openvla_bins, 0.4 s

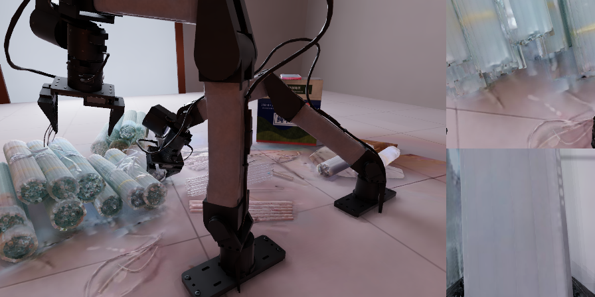R -210 82 831, -48 69 54, 82 14 56, 54. L -281 -41 529, -27 84 46, 90 6 43, 93. Camera 383, 0 -94 -34

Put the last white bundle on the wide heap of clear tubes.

145 97 126 128 127 128 37 128 128 128 128 128 128 255
